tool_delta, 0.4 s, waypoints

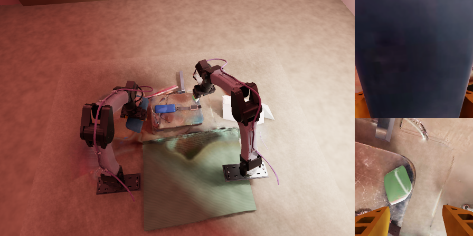R 126 903 621, -11 98 19, 92 2 40, 53. L -247 924 480, 0 100 1, 99 0 -15, 79. Camera 948, -1 89 46, 100 2 0

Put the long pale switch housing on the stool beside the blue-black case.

R491538469485500540540 L511531421499508536481
